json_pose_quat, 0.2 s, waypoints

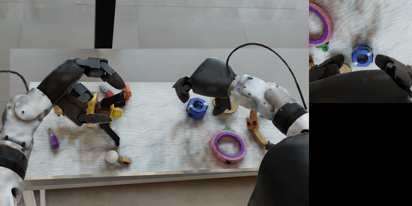R 399 -43 90, 0 -3 -100, 47 88 -2, 59, tips -24 63 126, -23 131 118, -53 60 56. L 291 162 236, -23 -92 -32, 90 -33 29, 54, tips 5 50 129, 5 113 133, 42 40 58. Camera -135 202 780, 61 -16 -78, -8 -99 14
{"right": {"position": [0.399, -0.043, 0.090], "rotation": [0.002, 0.241, 0.970, -0.013], "gripper": 0.059, "thumb": [-0.024, 0.063, 0.126], "index": [-0.023, 0.131, 0.118], "middle": [-0.053, 0.060, 0.056]}, "left": {"position": [0.291, 0.162, 0.236], "rotation": [0.424, 0.710, 0.395, -0.400], "gripper": 0.054, "thumb": [0.005, 0.050, 0.129], "index": [0.005, 0.113, 0.133], "middle": [0.042, 0.040, 0.058]}}

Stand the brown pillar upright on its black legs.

{"right": {"position": [0.400, -0.040, 0.103], "rotation": [0.000, 0.246, 0.969, -0.004], "gripper": 0.065, "thumb": [-0.024, 0.064, 0.126], "index": [-0.023, 0.130, 0.118]}, "left": {"gripper": 0.059, "thumb": [0.005, 0.051, 0.129], "index": [0.005, 0.112, 0.133]}}
